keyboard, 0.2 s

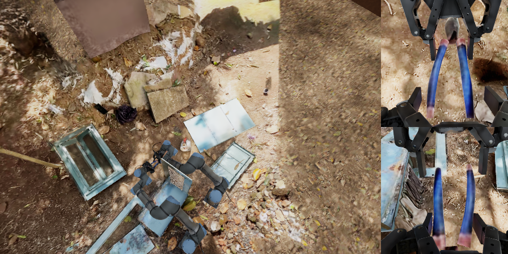R -410 2216 546, -49 64 -60, -77 0 63, 60. L -452 2190 495, 26 87 42, 78 7 -63, 87. Camera 2518, 0 91 41, 100 0 0

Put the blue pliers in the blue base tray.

R> x40 L> d3 f7 w4 e1
